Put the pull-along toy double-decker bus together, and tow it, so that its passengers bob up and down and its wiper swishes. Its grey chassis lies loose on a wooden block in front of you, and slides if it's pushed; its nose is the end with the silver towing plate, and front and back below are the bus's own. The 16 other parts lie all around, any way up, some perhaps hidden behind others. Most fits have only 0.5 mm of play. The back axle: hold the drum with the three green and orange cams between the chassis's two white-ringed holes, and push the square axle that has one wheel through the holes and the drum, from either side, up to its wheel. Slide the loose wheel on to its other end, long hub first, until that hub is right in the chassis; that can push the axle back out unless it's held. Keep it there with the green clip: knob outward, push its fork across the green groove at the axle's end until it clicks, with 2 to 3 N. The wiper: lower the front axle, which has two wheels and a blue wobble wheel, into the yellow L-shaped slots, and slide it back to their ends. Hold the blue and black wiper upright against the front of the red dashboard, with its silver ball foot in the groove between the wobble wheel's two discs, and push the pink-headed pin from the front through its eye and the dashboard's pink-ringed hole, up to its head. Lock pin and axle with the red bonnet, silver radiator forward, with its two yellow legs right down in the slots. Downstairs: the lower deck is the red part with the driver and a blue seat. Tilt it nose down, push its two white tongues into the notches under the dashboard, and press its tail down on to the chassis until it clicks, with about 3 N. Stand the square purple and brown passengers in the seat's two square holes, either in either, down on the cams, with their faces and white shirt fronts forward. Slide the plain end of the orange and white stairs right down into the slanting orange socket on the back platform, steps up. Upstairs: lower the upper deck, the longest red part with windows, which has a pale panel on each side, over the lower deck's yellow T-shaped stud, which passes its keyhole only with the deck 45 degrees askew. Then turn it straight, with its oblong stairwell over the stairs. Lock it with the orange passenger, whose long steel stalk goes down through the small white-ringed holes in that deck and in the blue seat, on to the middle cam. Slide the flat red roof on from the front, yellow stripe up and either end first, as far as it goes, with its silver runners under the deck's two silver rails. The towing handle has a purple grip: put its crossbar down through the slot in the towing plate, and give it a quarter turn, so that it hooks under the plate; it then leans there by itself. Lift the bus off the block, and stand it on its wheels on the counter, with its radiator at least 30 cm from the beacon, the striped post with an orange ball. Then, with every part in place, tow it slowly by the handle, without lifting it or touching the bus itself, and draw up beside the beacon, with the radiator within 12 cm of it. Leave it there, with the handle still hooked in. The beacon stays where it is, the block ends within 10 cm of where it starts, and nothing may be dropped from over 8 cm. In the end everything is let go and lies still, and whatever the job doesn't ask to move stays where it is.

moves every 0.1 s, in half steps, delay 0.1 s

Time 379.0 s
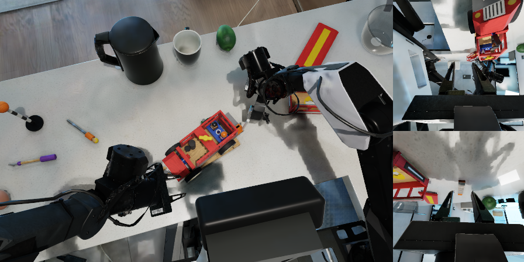C574 R551689342514588546403501525038 L492660262566573517476499597035

R496500498
hold
R496498500
hold
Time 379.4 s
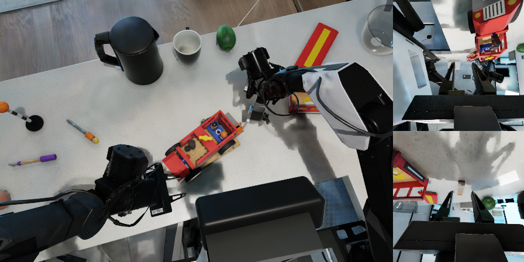C574 R551689342514587546403502525038 L492660262566573517476499597035

hold
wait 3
R505520511502502500500
R510536521
R513542522
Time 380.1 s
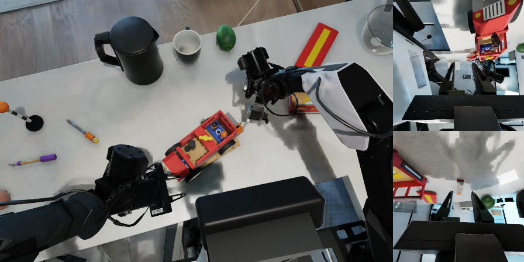C574 R550689343513587548403501524038 L492660262566573517476499597035

R518544518
R510534517
R506526517502502502500
R507522511
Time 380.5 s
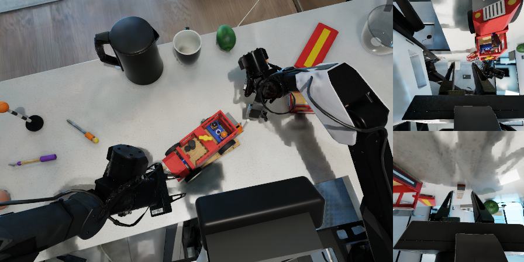C574 R552696346514587548403501525038 L492660262566573517476499597035

R509520509
R507516507
R507516507
R507518509
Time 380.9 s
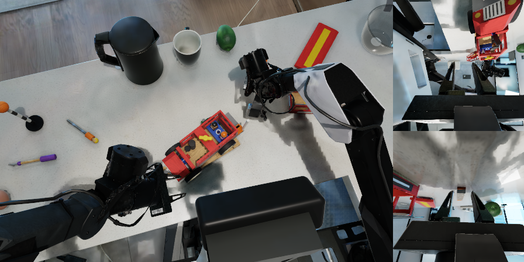C574 R552698348513586549403501525038 L492660262566573517476499597035

R507520509
R507514507500500500462
R506508503500500500462
R504506502500502502477
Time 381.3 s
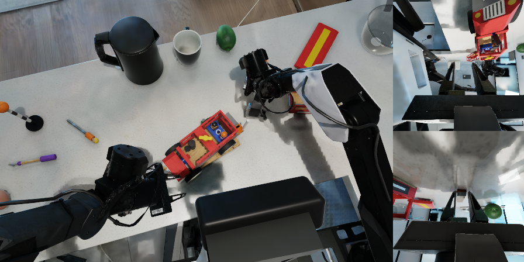C574 R552700349513586549403501525021 L492660262566573517476499597035

R504504500498502502482
R504504500498500500482
R506506501500502500482
R504506500
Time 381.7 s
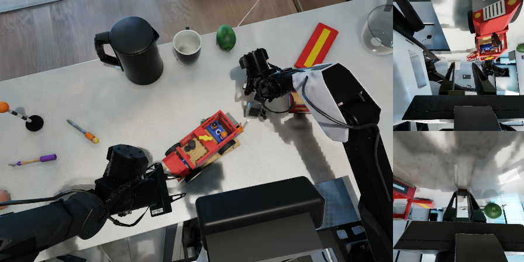C574 R553700349513586549403500525019 L492660262566573517476499597035

R502504500
R502504498
R502504498
R502504498
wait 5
R494460497500504504490
R486420496499506508490
R474404495502516516490
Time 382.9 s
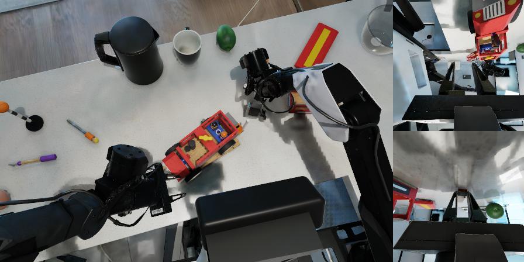C574 R553699348514587547404500528019 L492660262566573517476499597035

R457400505509526527490
R450416498507526529490
R455428493505526527490
R459432491505526525490
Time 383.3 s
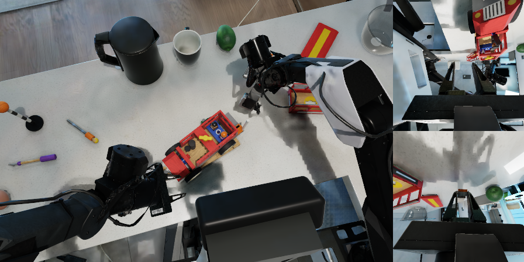C574 R549685347509588546413485546019 L492660262566573517476499597035

R459428489505526527490
R459424487505526527490
R463424488503526527490
R464424484503526527490
